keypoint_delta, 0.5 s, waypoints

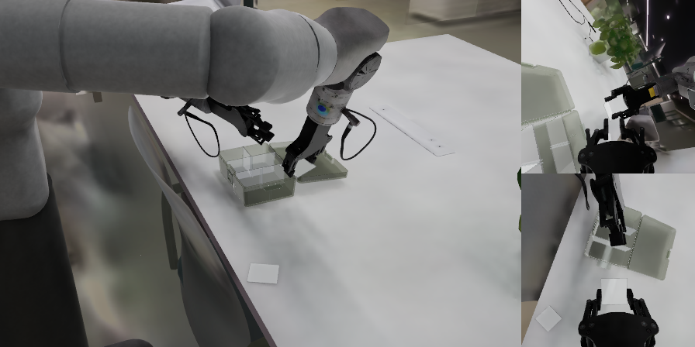R 73 494 875, -21 90 39, 75 -11 65, 46. L 9 470 953, 77 18 -62, -15 -88 -45, 20. Camera 613, 0 51 86, 100 0 0

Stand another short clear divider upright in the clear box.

R485482490513493539517486518 L494502472522475525517489517
